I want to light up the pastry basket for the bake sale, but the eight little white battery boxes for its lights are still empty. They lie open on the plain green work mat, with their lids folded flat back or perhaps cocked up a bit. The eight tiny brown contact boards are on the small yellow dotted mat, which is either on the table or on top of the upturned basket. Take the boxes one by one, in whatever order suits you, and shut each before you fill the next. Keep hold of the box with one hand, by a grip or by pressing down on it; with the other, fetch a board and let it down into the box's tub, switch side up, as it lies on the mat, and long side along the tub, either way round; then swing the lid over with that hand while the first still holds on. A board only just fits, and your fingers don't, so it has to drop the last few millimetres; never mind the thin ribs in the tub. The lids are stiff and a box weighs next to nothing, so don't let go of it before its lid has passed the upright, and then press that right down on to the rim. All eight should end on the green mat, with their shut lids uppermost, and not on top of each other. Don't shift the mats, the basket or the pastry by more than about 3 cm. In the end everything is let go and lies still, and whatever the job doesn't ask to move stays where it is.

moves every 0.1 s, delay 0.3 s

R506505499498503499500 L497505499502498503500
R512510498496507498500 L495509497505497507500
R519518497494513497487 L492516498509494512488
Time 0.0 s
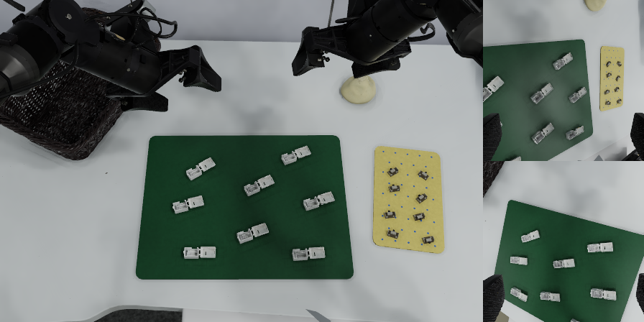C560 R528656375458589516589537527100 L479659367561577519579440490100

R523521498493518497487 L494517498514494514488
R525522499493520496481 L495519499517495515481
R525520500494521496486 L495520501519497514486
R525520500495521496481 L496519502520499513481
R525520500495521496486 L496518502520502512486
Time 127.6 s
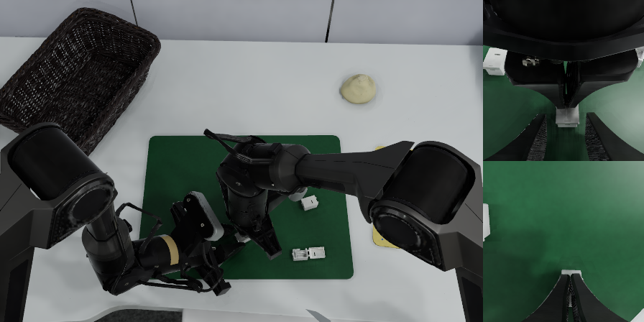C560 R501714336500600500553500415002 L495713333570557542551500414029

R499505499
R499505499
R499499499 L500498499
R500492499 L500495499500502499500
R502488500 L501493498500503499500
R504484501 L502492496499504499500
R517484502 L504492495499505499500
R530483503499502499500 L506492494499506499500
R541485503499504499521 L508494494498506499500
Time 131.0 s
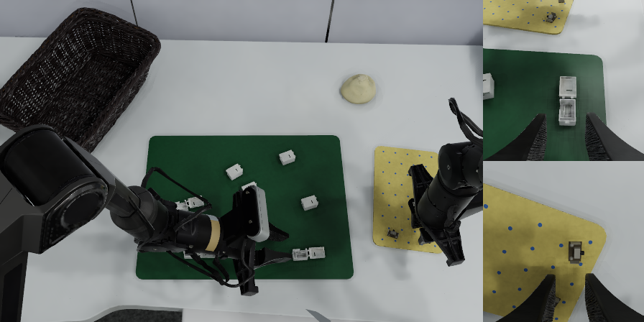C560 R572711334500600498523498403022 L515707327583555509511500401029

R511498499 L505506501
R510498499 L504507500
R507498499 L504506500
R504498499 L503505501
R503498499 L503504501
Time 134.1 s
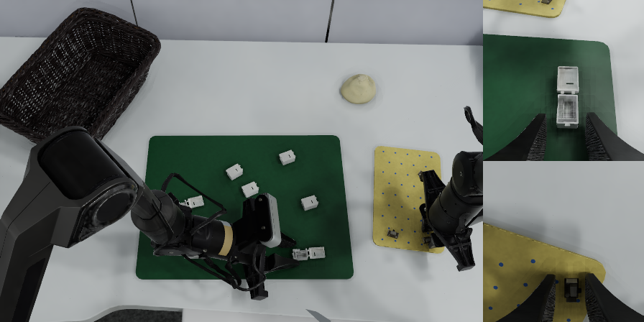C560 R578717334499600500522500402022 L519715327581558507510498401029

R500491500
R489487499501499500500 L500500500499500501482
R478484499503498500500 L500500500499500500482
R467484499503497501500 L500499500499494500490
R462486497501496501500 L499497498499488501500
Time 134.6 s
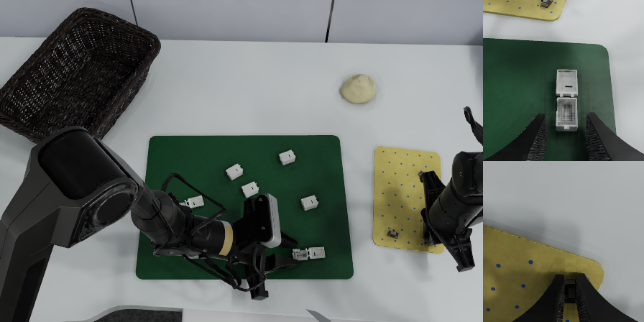C560 R578717334499600499522499402009 L519715327582557507509499400029

R460488495500495501500 L498498498499482501500
R460488496500495501500 L496498498500478501500
R459488498501495501500 L496500500500478501506
R459488499501495501500 L496501500500479500500
R458488498501495501500 L495501501500486500500
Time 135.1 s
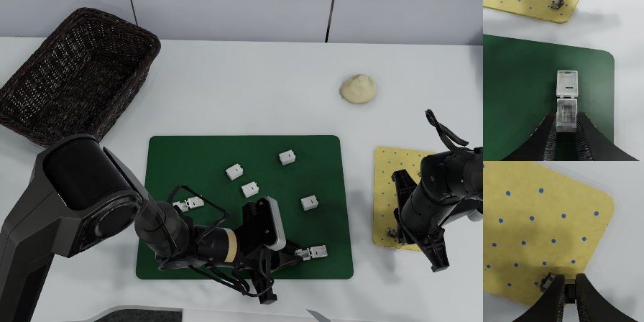C560 R566713333499600500526501404009 L520714327581557515519498402015

R459489498500495500500 L495500501500492500500
R459491497499495500500 L495501500500497501500
R459493496499495500500 L495502498
R460494495499495500500 L495502497
R462495495499496500500 L496502497
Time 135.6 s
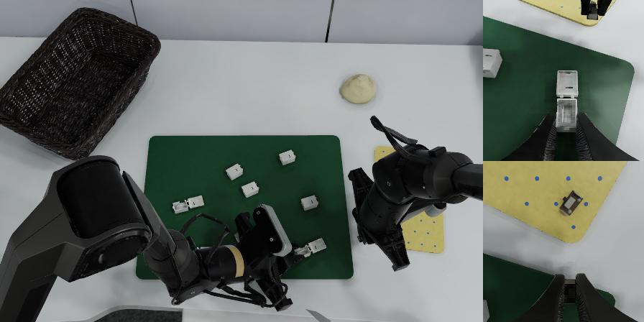C560 R549709332498600501534502406009 L521714327575557534542499409015

R473496497499497499500 L497501498
R477498497 L498500499
R480499497499498499500 L498500499
R481499497 L498501499
R486499498
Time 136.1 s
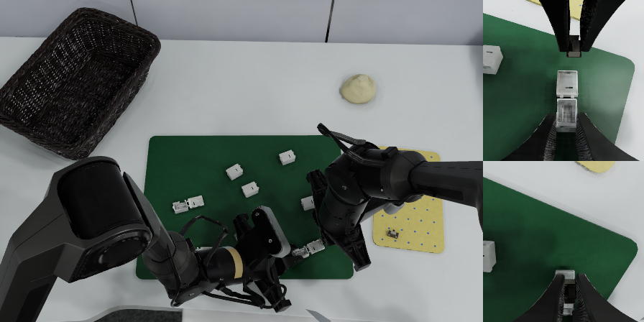C560 R533708331498600500541501409009 L520714327574557535543499410015

R491502498
R494504498
R495506498
R495505499
R495505499
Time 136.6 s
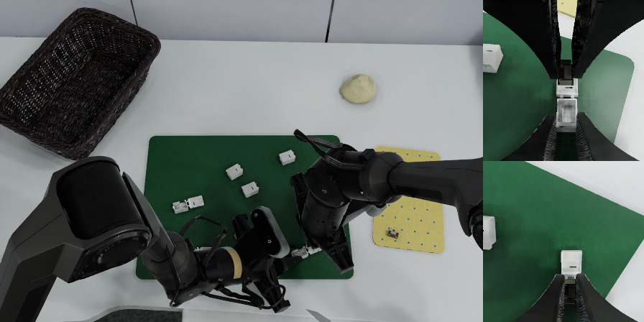C560 R528709329499600499542500409009 L520714326574557535543499410015

R496506498
R497506497
R498504498
R498502498
R498500499
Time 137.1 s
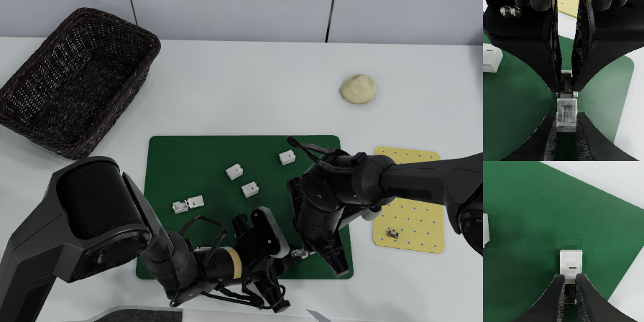C560 R526711329499600499542500409009 L519714326574558535543499410015

hold
hold
hold
hold
hold
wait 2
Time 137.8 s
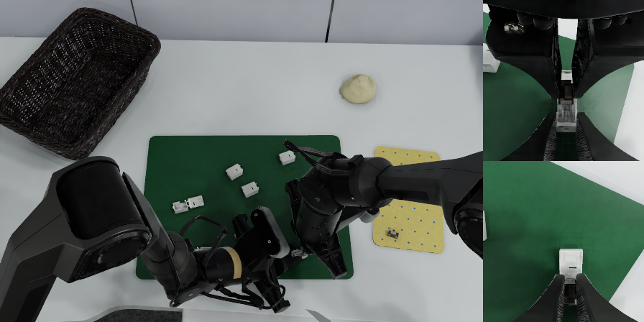C560 R526712329499600500542500409010 L519714326574558535543499410015

R500500499
R499500499500501500500
R497502498
R495503497
R494503498
R493503499
R494502500
R495501500
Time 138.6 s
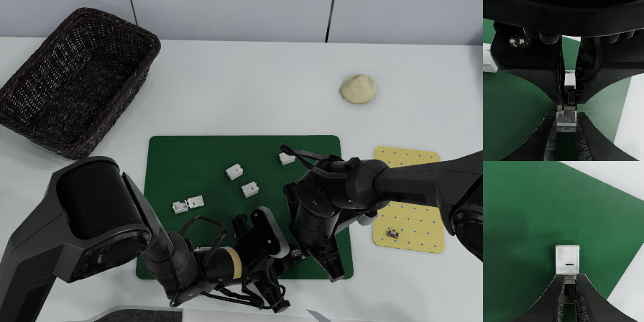C560 R525713328499600499541500409010 L519714326574558535543499410015

R497500501
R497499501
R497499501
R497499501
R498500501
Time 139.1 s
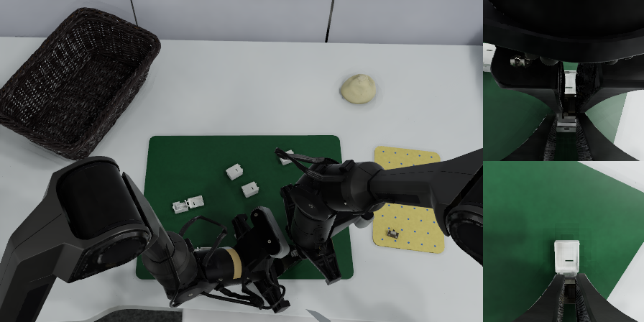C560 R524714327499600499541500409010 L519714326574558535543499410015

hold
hold
hold
hold
R499500501
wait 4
R500500500500501500518
R500500500500500500518
R507502503500500500510
R515505507
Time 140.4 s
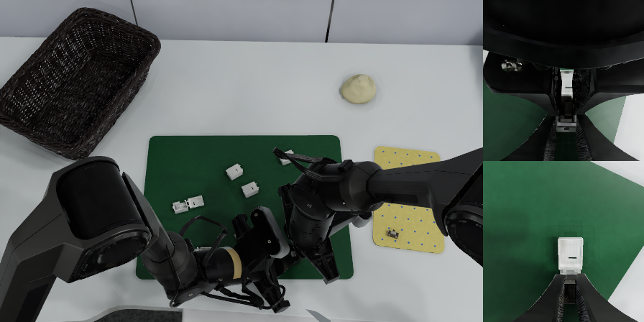C560 R523713328499600500541500409013 L519714326574558535543499410015

R518506507500499499500
R519507506
R515505503
R513505502
R509503500
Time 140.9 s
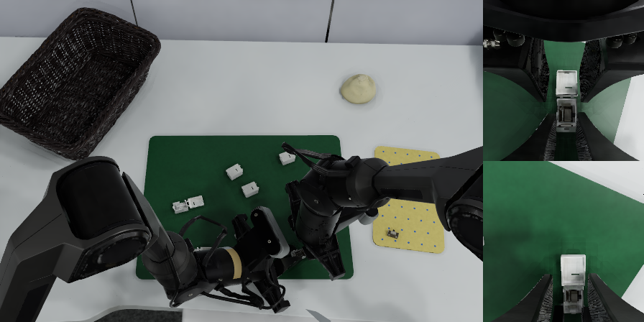C560 R526714330499600500540501408026 L519714326574558535543499410015

R507502499
R505502499500498498488
R505502498500498498488
R505496498500499499494
R504491499
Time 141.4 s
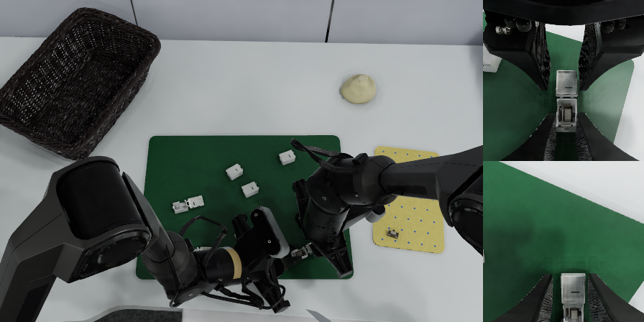C560 R529715331499600500540500409024 L519714326574558535543499410015

R503486498
R501482498
R498482497
R497482496
R493484495
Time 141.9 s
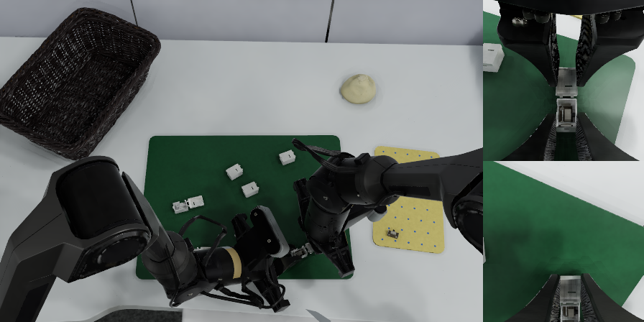C560 R529714330499600500541501409016 L519714327574558535543499410015

R491485494
R493489496
R496492497
R502497500500500500512
R506501502500500500512
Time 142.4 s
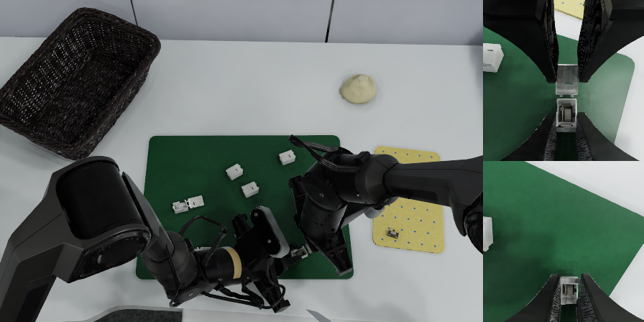C560 R527709329500600500542500409016 L519714326574558535543499410015

R509503503500500500506
R509505503
R509506502
R507504502
R507505501
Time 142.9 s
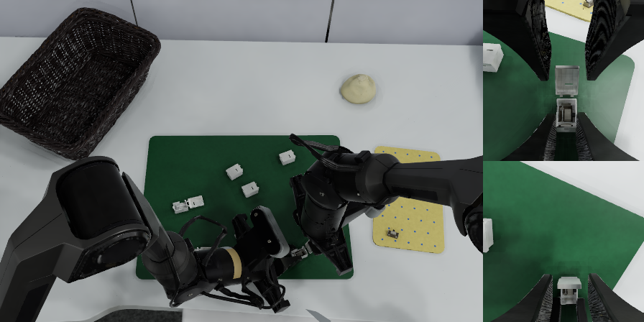C560 R528710330500600500541500409027 L519714326574558535543499410015

R508506501
R508507501
R507505500
R505503499
R503502499
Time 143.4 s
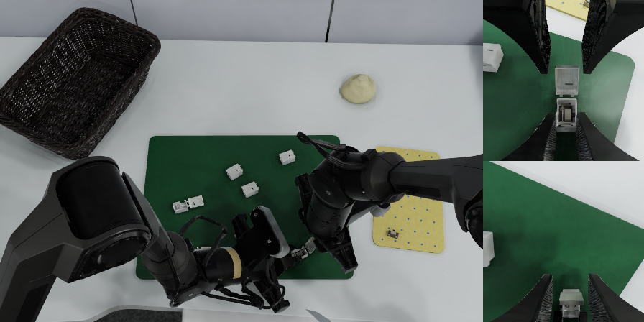C560 R530711331500600500541500409027 L519714326574558535543499410015

R503502499
R503502499
R503501499
R502501499
hold
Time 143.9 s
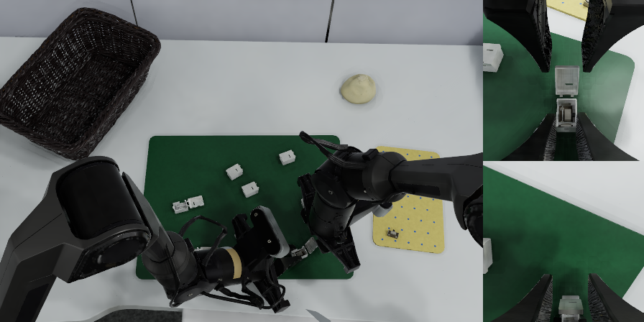C560 R531712331500600500541500409027 L519714326574558535543499410015

hold
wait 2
R500500500500500500479
R500500500500500500479
R494500498500500500491
R488500497500499500500
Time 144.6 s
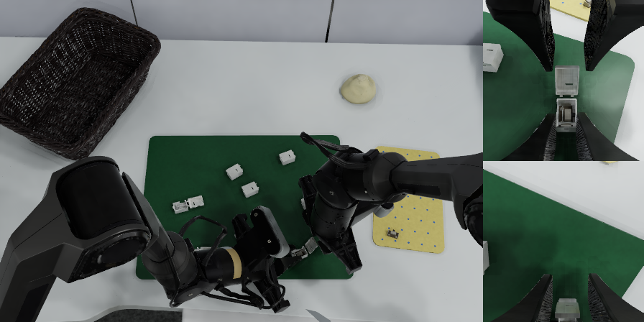C560 R532712331500600500542500409027 L519714326574558535543499410015

R484498495
R480495495
R480495494
R481497493
R487498495
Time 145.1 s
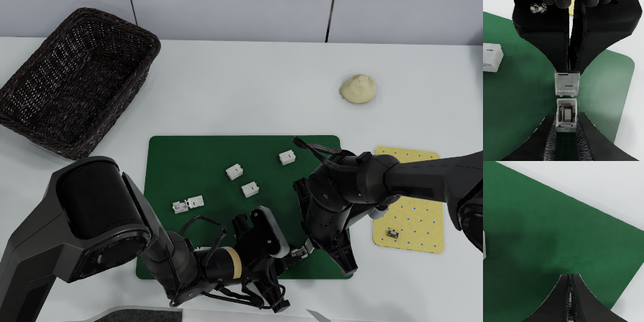C560 R529713330500600500543500410002 L519714326574558535543499410015

R491502497
R493505498
R494504499
R495503499
R496503498
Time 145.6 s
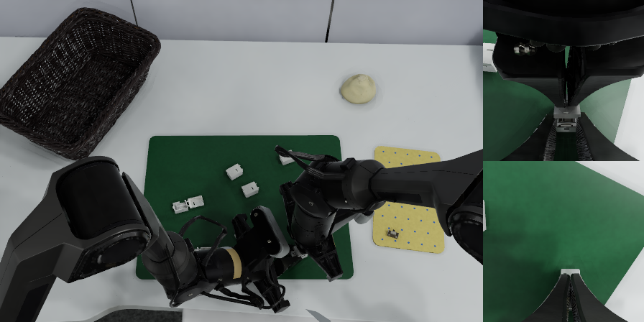C560 R524712328500600500543500410002 L519714326574558535543499410015

R495503498
R496503498
R496503498
R496505498 L500500500500500500515
R495507498 L501500500500500500515
R496508498 L499497499500500499509
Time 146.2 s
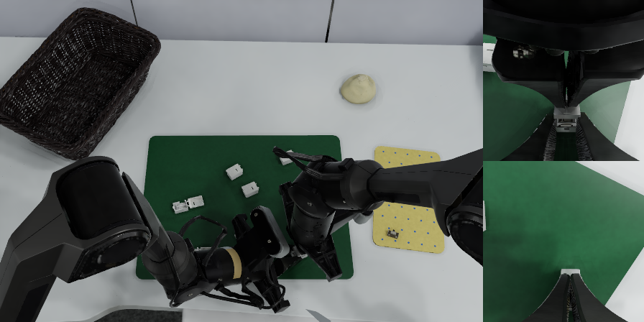C560 R524713328501600500543500410002 L519714326574558535543499410015

R496507499 L497495499
R496506499 L496493498
R496506499 L496490499
R496506499500501500505 L499491500
R496506499500501500505 L501492501
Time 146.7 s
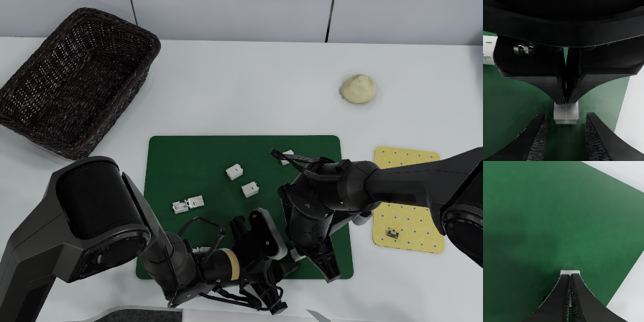C560 R524714328501600500543500410002 L518715326573559534543499410029

R496506499 L502492502
R497506499 L502492502
R497506499 L503492502
R497506498 L503493502
R497506499 L503494502
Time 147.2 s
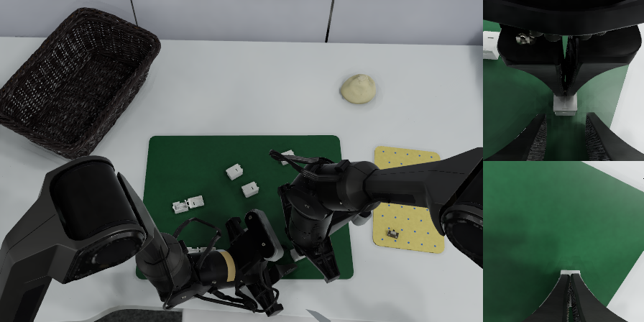C560 R524714328501600500543500410002 L517715325573560534543499410029

R497506499 L502496502
R497506498 L501497501
R497506498
R497506499
R497506499
